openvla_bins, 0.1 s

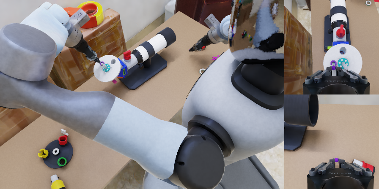R 257 -237 1199, -37 15 91, 67 -64 38, 11. L -185 -143 946, 27 27 92, 64 66 -38, 11. Camera 1415, 0 -51 -86

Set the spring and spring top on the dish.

128 128 128 128 128 128 0 128 128 128 128 128 128 0
